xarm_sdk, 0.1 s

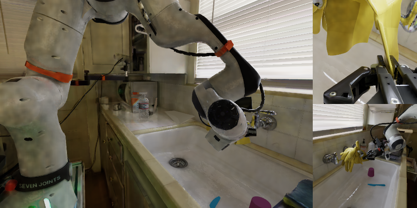R 666 -94 278, 78 45 -44, 55 -82 15, 10. Camera 108 -502 518, 42 89 -19, 91 -42 0
arm.set_servo_cartesian([665.5, -94.4, 277.8, 160.7, -62.4, 51.4])
arm.set_gripper_position(102)

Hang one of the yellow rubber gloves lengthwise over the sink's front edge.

arm.set_servo_cartesian([653.7, -112.3, 354.3, 159.9, -63.0, 51.7])
arm.set_gripper_position(3)
